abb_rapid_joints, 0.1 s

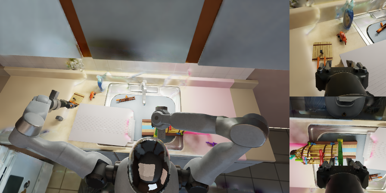R joints -91 -70 85 129 27 9 -55, 309 -56 219, 27 1 -96, -4 100 -1, 38. L joints 94 36 -2 -77 -105 8 42, 488 577 100, 47 -22 -85, -36 -93 4, 51. Camera -95 11 1228, 52 3 -85, 6 -100 1
T_ROB_R: MoveAbsJ [-91.2,-69.5,85.5,128.8,27.3,9.1,-55.2], vmax, fine, tool0;
T_ROB_R: g_MoveTo 38.1;
T_ROB_L: MoveAbsJ [93.9,36.3,-1.9,-77.4,-104.7,7.5,41.9], vmax, fine, tool0;
T_ROB_L: g_MoveTo 50.6;

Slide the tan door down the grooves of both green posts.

T_ROB_R: g_MoveTo 38.4;
T_ROB_L: MoveAbsJ [97.1,35.2,-4.1,-72.9,-104.8,8.4,42.6], vmax, fine, tool0;
T_ROB_L: g_MoveTo 51.7;
